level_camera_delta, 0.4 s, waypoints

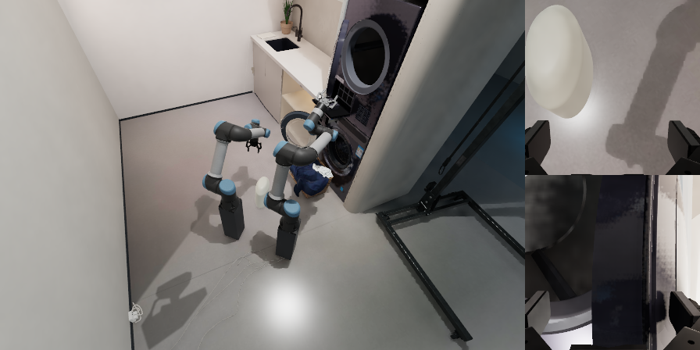R 478 898 1575, 56 -49 66, -82 -25 51, 85. L -87 1574 1706, -9 91 -40, -98 0 21, 85. Camera 2073, 0 74 67, 100 0 0

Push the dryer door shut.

R524500490502500507501 L500499500500500500501
